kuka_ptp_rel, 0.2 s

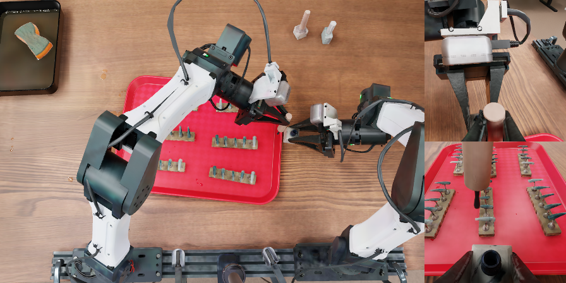R joints -13 105 50 -47 -67 -100, 277 -163 84, 14 91 -39, 98 -17 -4, 28. L joints -33 119 91 -42 65 59, 284 -119 170, -38 -84 -38, -92 35 16, 13. Camera 20 34 891, 29 -1 -96, -3 -100 0

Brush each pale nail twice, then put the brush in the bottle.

R: GRIP(0.0)
L: PTP_REL {A1 1.40, A2 0.80, A3 -1.55, A4 -2.95, A5 -0.72, A6 0.61}
L: GRIP(0.0)
